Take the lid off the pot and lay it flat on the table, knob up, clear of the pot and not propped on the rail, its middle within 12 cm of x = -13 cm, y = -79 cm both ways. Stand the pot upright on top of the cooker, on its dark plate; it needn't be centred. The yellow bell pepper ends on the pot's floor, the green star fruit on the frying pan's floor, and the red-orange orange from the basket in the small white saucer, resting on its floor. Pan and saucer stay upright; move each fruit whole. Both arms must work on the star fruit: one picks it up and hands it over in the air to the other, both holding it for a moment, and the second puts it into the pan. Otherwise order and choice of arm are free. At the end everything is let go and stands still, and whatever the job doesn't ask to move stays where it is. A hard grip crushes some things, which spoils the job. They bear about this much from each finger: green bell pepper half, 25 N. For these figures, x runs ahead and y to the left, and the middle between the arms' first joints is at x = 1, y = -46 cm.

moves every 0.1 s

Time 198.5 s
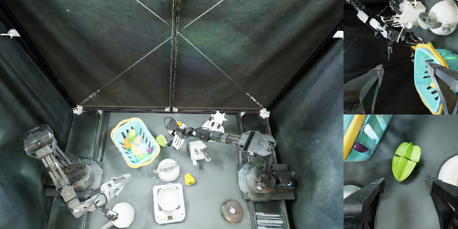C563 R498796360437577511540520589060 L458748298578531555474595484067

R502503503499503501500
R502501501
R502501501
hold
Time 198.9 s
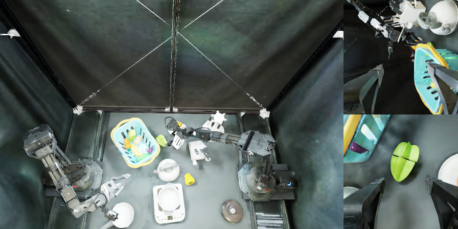C563 R498797361436576512542521588060 L458748298578531555474595484067

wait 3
R493509500503499498500
R486518499506498497500
R480521499505497498500
R477517498504497500500
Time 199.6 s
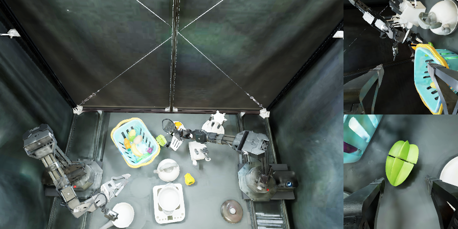C563 R495804362439578515542516589060 L458748298578531555474595484067

R480513500
R482509501
R487503500
R491499498
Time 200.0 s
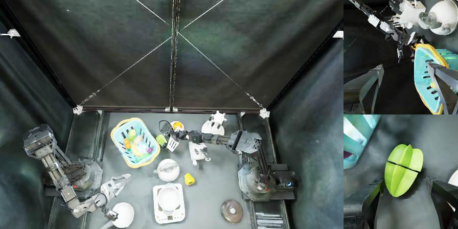C563 R492808363439578515542515590060 L458748298578531555474595484067

R492496498
R493496497
R493496497501498501494
R493496497501498501494
R495498497500499500488
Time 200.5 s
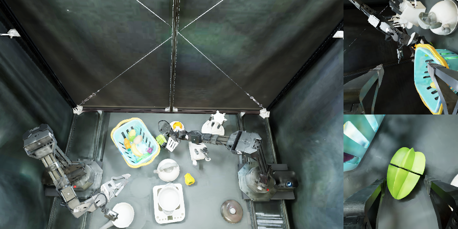C563 R491807362439578515541515590055 L458748298578531555474595484067

R497498499500499500488
R499498500500500500488
R500500500500500500488
R500500500500500500488
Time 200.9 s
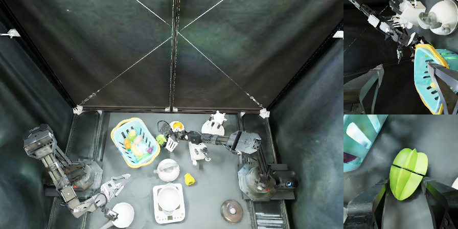C563 R490807362439578515540515590045 L458748298578531555474595484067

R500500501500500500488
R500500501500500500488
R499500500500500500494
R500500500500500500494
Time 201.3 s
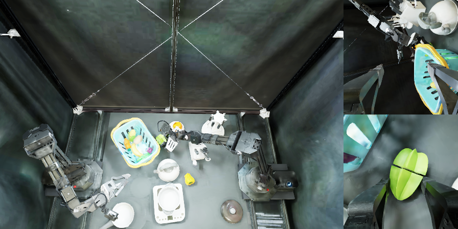C563 R490807362439578515540515590044 L458748298578531555474595484067

R500499501500500500494
R500500500500500500504
R506493498
R511485497
R521471495497503502500
R527457495495505505500
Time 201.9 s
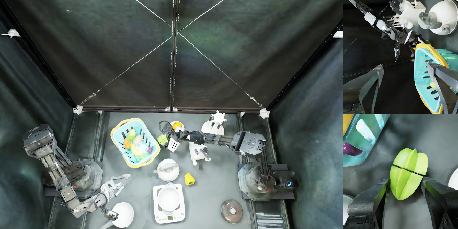C563 R494802360438577513541517590044 L458748298578531555474595484067

R526441496491507511500
R522431496489508515500
R512429483488506518500
R503433468487502518500
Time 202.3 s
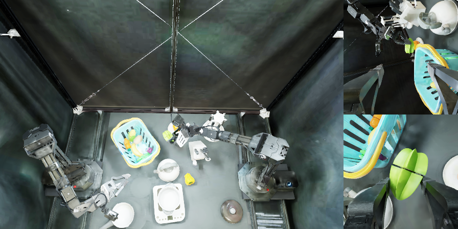C563 R499779357426567510543535583044 L458748298578531555474595484067

R498441454486498518500
R495445445486495518500
R494449441485493517500 L515499506506494495500
R495451440485492517500 L530500512512488490500
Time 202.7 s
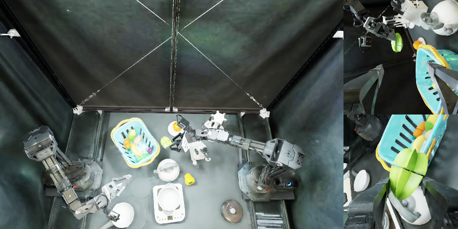C563 R498761341414552497530554578044 L459748298578528556475596486067

R495453438485490517500 L547497521517482482500
R494454438484490517500 L556494525520480477500
R495472443484491513500 L551495522516486480500
R496489449484492509500 L544496519510492484500
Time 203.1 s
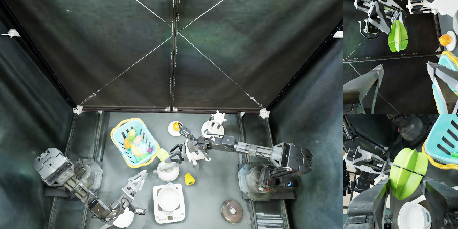C563 R495746321407532480509571569044 L476749305567498574497600505067

R499499469490495504500 L526495511504496490500
R501503486495497501500 L511494506501498494500
R501505497 L503494503500499497500
R501506500 L501495502
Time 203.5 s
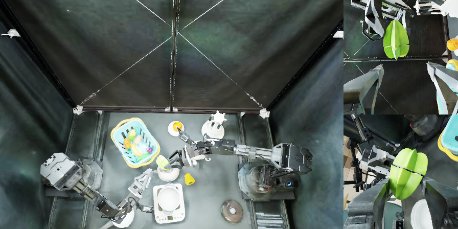C563 R495744313407526473503577563044 L482749308566490575503599510067

R501506501 L500495502499499498500
R501506501 L500495503498499497500
R501505501 L499496503
R501504501 L500497502
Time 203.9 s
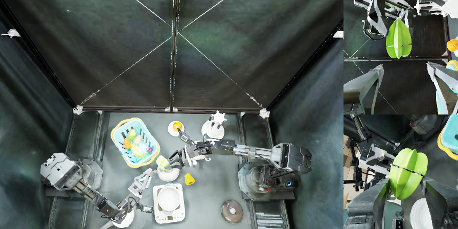C563 R495745313407526472503577563044 L483748308565490575505599510067

R501503501 L500497502
R500501500 L500497501
L499498501
L499498501
